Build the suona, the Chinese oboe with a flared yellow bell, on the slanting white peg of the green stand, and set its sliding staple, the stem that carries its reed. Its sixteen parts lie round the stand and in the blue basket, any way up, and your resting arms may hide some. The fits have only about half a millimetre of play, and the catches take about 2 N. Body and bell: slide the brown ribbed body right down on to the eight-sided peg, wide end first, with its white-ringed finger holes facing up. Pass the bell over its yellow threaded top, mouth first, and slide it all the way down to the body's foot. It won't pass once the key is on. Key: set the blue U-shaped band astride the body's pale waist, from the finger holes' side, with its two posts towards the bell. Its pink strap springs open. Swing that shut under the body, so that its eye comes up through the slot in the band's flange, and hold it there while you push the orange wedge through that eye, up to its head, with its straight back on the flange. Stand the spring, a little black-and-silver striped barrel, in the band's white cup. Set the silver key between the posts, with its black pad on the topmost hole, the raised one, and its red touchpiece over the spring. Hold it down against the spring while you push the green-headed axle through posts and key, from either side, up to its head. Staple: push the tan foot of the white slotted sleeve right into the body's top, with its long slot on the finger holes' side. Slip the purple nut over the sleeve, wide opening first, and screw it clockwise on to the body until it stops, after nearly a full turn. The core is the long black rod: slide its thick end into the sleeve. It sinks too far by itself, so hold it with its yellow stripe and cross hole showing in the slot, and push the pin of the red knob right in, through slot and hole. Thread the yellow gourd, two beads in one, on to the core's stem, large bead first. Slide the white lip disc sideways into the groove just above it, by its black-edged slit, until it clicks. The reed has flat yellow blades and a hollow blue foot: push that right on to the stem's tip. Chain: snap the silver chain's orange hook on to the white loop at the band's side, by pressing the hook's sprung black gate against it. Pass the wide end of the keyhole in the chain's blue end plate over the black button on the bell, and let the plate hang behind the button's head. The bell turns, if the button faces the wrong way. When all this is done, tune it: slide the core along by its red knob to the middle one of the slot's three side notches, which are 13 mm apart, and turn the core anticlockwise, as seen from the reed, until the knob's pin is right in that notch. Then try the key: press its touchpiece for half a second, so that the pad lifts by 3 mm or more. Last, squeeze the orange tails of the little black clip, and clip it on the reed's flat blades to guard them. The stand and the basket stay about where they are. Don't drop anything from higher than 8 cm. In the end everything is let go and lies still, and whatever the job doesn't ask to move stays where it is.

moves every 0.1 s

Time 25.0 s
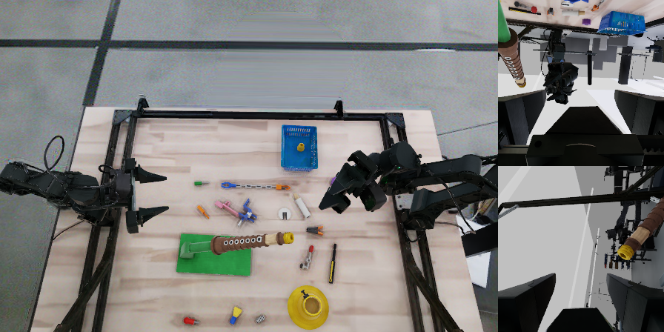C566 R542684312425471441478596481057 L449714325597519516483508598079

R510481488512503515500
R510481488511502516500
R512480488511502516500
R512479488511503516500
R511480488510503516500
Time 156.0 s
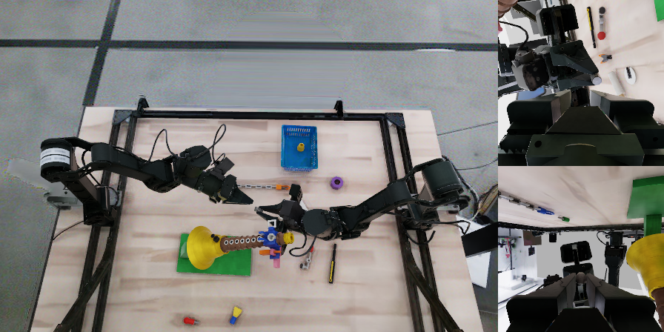C566 R507737323410526536463501407011 L503727324591530470477595523022

L498505500497501500500
L498504501497501500500
L498504501496500500500
L498504501497500500500
L498505501497500500500
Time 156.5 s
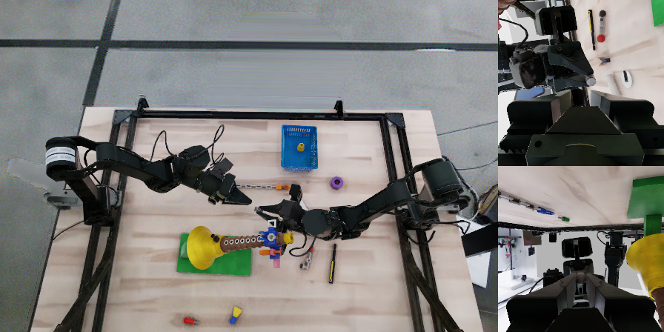C566 R507737323410526536463501407011 L502729324591528468477596518022

L498504500497500500500
L497504500496500501500
L498504501496500501500
L498504501497500500500
L498504501497500500500
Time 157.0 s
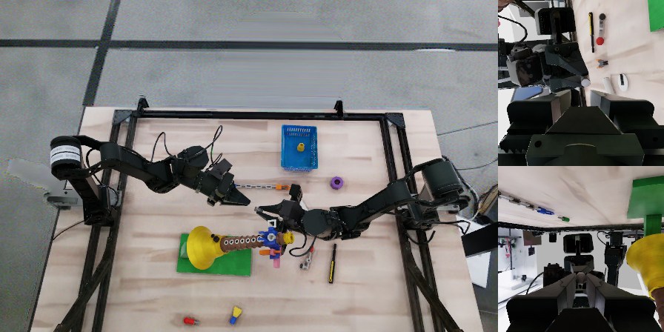C566 R507737323410526536463501407011 L501731325591526467477596513022

L498504501497501500500
L498505501496501500500
L498503501
L499502500
hold
